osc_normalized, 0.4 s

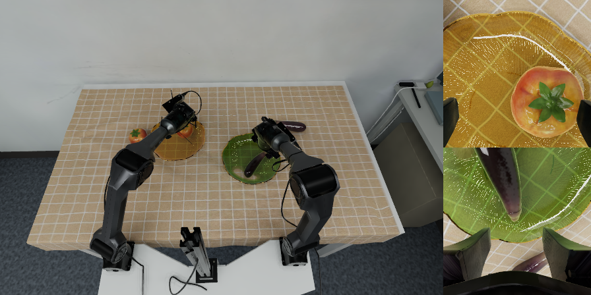R 371 -235 99, 29 -15 -94, 81 57 16, 60. L 485 125 94, 38 24 -89, 62 -78 5, 101. Camera -157 -43 954, 53 -2 -85, -3 -100 0

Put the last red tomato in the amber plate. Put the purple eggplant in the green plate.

[0.459, -0.384, 0.023, 0.062, -0.119, -0.596, -0.36, -0.081, 0.465, 0.039, -0.017, -0.040, 0.438, -1.00]
